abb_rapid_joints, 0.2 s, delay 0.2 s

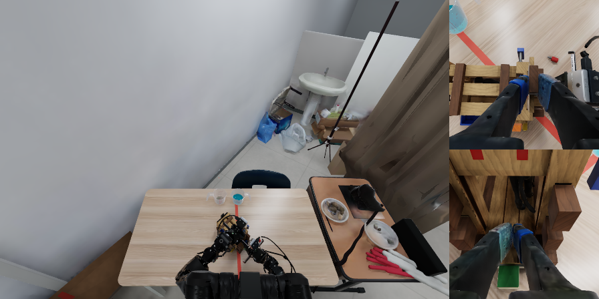R joints 5 19 -37 56 7 17 23, 292 -31 44, 65 67 -36, 72 -70 1, 0. L joints -19 -24 42 115 -28 5 63, 297 -16 209, 54 -51 -67, -69 -72 0, 8. Camera -109 75 1221, 70 2 -71, 3 -100 1
T_ROB_R: MoveAbsJ [5.0,19.1,-36.7,55.8,7.2,16.8,22.6], vmax, fine, tool0;
T_ROB_R: g_MoveTo 0.0;
T_ROB_L: MoveAbsJ [-18.9,-24.2,41.6,115.0,-28.2,5.1,62.7], vmax, fine, tool0;
T_ROB_L: g_MoveTo 7.7;

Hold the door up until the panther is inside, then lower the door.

T_ROB_R: MoveAbsJ [-1.0,24.1,-35.2,62.5,8.5,16.7,23.6], vmax, fine, tool0;
T_ROB_L: g_MoveTo 0.0;
